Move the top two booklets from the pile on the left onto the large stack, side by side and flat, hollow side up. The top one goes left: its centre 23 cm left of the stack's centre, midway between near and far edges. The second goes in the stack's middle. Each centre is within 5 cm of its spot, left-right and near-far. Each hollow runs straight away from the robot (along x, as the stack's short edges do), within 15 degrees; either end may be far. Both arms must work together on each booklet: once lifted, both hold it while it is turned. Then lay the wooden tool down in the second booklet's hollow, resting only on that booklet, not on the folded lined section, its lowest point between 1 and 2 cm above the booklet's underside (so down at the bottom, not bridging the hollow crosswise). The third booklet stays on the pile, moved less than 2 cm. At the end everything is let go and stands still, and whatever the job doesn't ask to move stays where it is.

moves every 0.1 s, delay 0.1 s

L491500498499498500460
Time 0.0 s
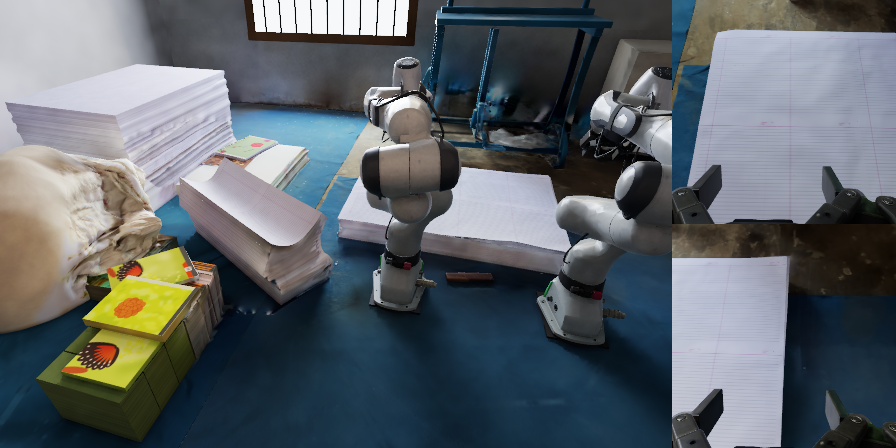C534 R717640555510588547597503475088e663595413 L561641597514588546596499472088e537595447

L482500497498495501460
L457500492494489501460
L435499488492484502463
L417496485490480503479
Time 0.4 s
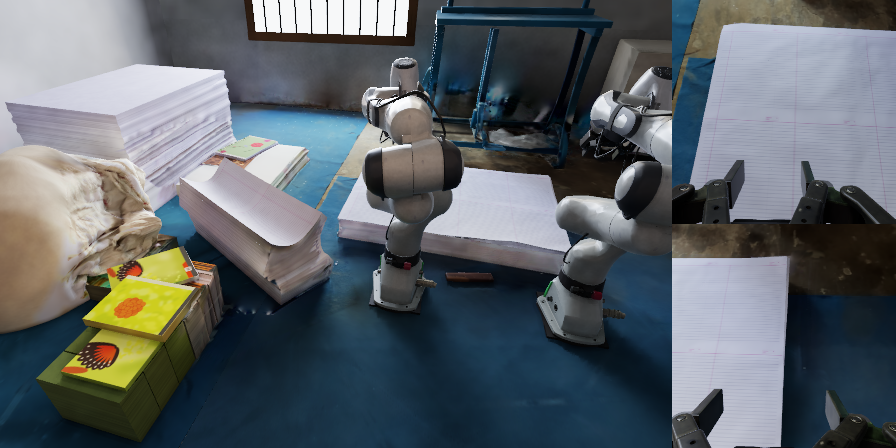C534 R717640555510588547597503475088e663595413 L556642596512589544597498478050e540595446

L409493484489478503486
L407493484488478504500
L407494485486478504500
L407495486485478503500
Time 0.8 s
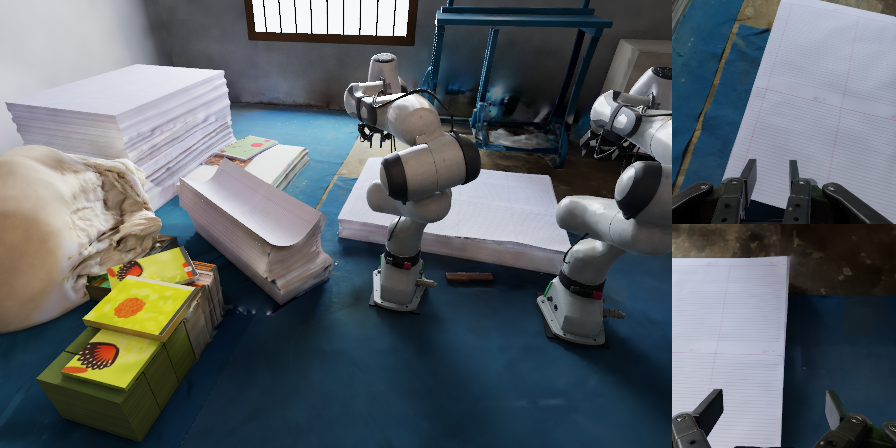C534 R717640555510588547597503475088e663595413 L530642590501593537600499499032e548594447

L407495487485477503500
L406496488485477503500
L406496487485477503500
L406496487484477503500
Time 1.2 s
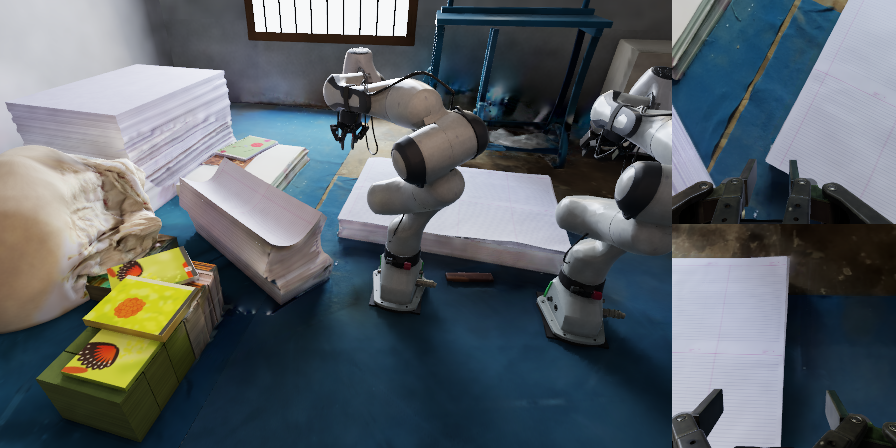C534 R717640555510588547597503475088e663595413 L504642585492596526598502521032e554585456

L406495486484477503500
L405495486484477503500
L405495486484477504500
L405495485484477504500
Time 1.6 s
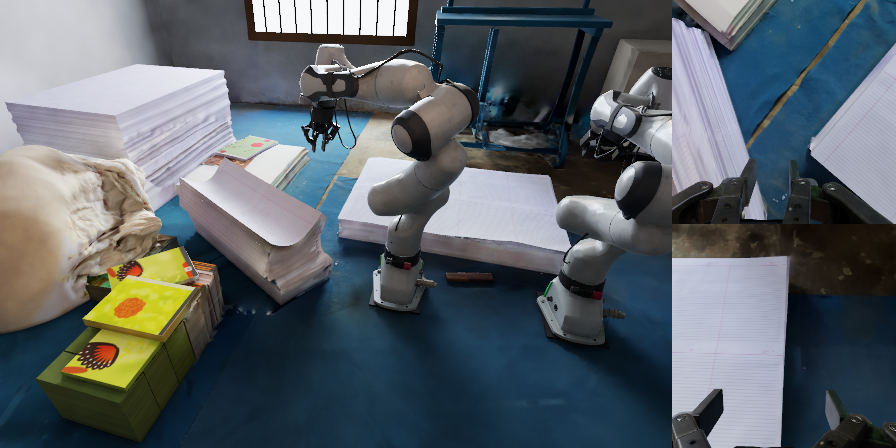C534 R717640555510588547597503475088e663595413 L477642580486598511590508542032e553575471

L405495485484477503500
L408498485484478503500
L410501485485479503500
L427512487487483503500
